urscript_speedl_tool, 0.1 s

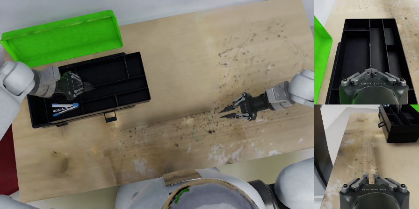R 218 1214 214, -73 67 -14, -19 0 98, 13. L -218 1216 309, 60 79 14, 23 0 -97, 2. Camera 1343, 0 98 20, 100 0 0

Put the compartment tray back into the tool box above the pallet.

speedl(in_tool([0.000, 0.000, 0.000, 0.00, 0.00, 0.00]), a=5) # right
rq_move(224) # right
speedl(in_tool([-0.114, -0.029, -0.078, 0.00, 0.00, 0.00]), a=5) # left
rq_move(255) # left
